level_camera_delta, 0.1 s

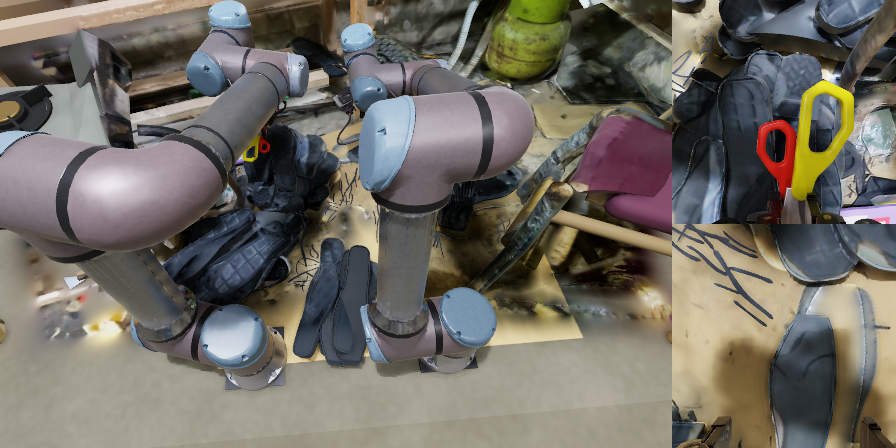R 102 775 816, 19 97 12, -46 -1 89, 88. L -214 696 714, 0 100 -1, -99 0 -11, 19. Camera 914, -1 85 52, 100 1 0

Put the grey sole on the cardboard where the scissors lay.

R491540515497515501500 L489497505500500500481
